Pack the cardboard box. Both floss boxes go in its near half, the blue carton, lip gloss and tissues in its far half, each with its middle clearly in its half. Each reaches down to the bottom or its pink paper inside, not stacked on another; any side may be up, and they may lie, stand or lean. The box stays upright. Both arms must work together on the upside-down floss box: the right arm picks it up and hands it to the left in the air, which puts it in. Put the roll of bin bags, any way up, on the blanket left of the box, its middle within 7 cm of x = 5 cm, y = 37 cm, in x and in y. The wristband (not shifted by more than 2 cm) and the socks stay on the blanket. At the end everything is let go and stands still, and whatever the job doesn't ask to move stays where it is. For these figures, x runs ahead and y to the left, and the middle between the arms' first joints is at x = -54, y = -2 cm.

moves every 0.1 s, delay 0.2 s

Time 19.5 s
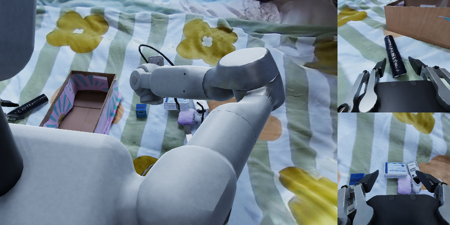C549 R506729469525581553597475492100e541621372 L371743462567562541552499415062e345658353

R507522508494501504500
R507524505496501502500
R506521506
R503517503e494516498
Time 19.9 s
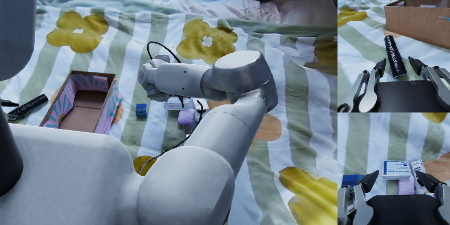C549 R508736471522585547598479493100e539623373 L371743462567562541552499415062e345658353

R503513502e496514497
R501510501 L496488496500501501500
R500509502 L492477493500503502500
R498506501500500500481 L498473495501508506500
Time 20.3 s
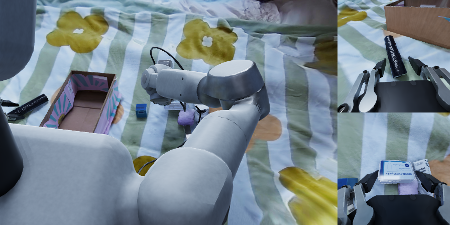C549 R510742472522586547597479493100e537628372 L371742462567562540552499415062e344658353

R499503501500500500481 L508476497500512510500
R499501501500500500486 L518481500499515511500
R500501500500500500491 L519483504500515511500
R499500500500500500484 L519486505500514511500
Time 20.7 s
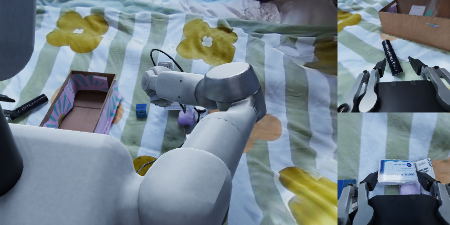C549 R510744473522586547597479492091e535630372 L372733459564571529538504408062e340653352

R499499499500500500484 L519487504500515511500
R498491500500500500484 L520486504499515511500
R498482501 L520486504499514511500
R498470504 L526481506500513510500e504482520
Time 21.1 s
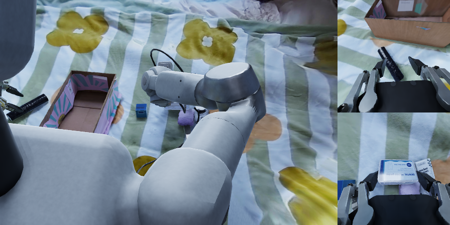C549 R510744473523586546597478492091e536629372 L377729460557580517520507402062e341649359

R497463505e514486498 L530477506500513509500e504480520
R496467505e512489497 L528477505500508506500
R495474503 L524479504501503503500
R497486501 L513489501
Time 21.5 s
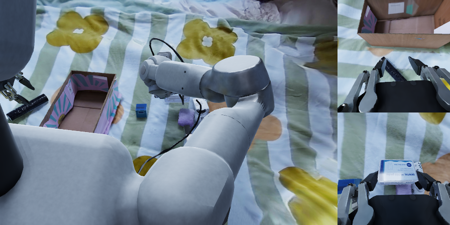C549 R509732474523586546597478492091e539625372 L389721462548588507501507400062e343643366

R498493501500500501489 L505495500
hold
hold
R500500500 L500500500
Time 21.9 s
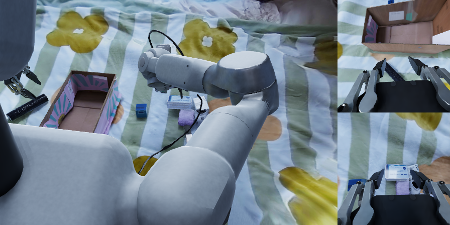C549 R508729474522586546597479492075e541623372 L392718462547588507500508400062e344642368

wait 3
R501503499499500503510
R503505497499501506510
R508512496498502509524
R508519495497502511519
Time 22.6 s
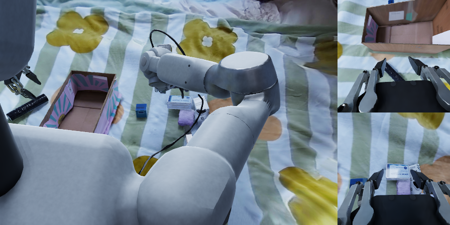C549 R509729474519587546598483492081e542623371 L392718462547588507500508400062e344642368

R508524498498501507513
R507525502
R502521502
R501516501
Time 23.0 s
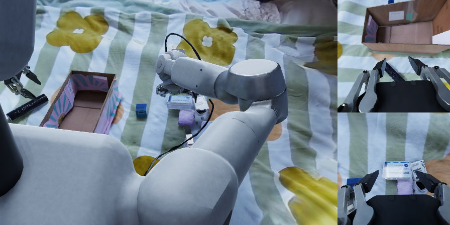C549 R511736473510590543599494491100e545626369 L392718462547588507500508400062e344642368

R503511502
R502510502
R500508502500500500481
R500505501500500500481
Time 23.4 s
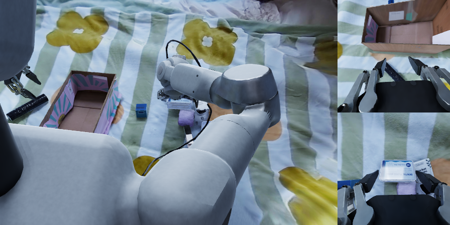C549 R511742473510590543599494491100e542629369 L392718462547588507500508400062e344642368

R502502501500500500486
R501501500500500500494e498496502
R501501500500500499487e498495503
R501500500500500499487
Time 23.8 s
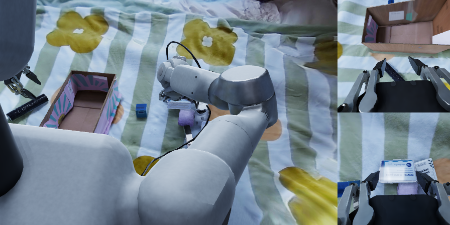C549 R511743474509590543599495491087e541630370 L392718462547588507500508400062e344642368

R500491501500500499487
R500483501
R499471504
R499464506
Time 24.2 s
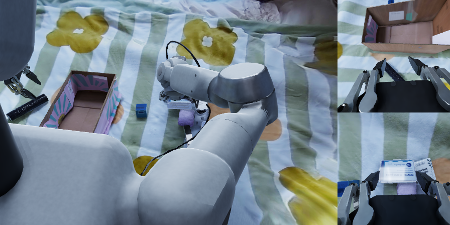C549 R511742473510590543599493491087e541628370 L392718462547588507500508400062e344642368

R498467506
R498473504
R499486501
R499494501
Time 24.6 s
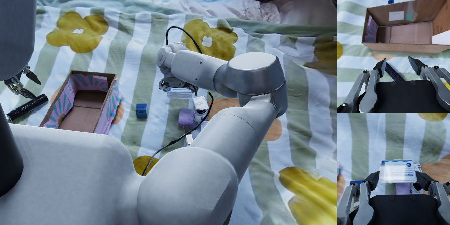C549 R511730475510590543599493491087e544622370 L392718462547588507500508400062e344642368

R500499500
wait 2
R490491497501496501490
R481483494501491501490
R470472491502485501490
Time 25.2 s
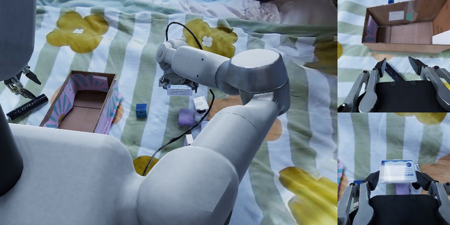C549 R511727475509590543599494492087e546620370 L392718462547588507500508400062e344642368

R464467488503482500490
R462466486503481501490
R461468486502481501490e506470499
R466476487502484500490e500472502
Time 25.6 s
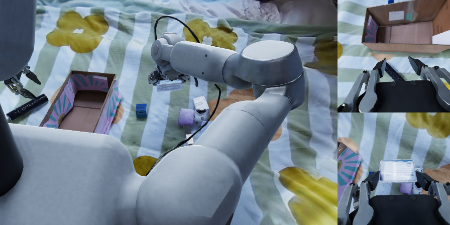C549 R497715471497588547599495516087e550612368 L392718462547588507500508400062e344642368

R468482489502485500490
R466492487501486500490
R466497487501486500490
R464499486501486501490
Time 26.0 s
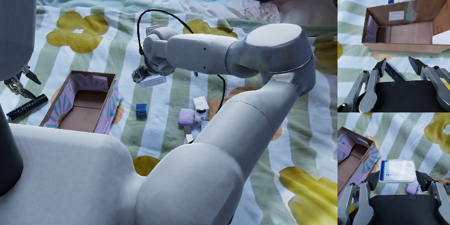C549 R485708467487587548594495534087e551604368 L392718462547588507500508400062e344642368

R466500486502487500490e488487507
R465500487502487500490e485486508
R465500487501486500490
R467500488502487500490
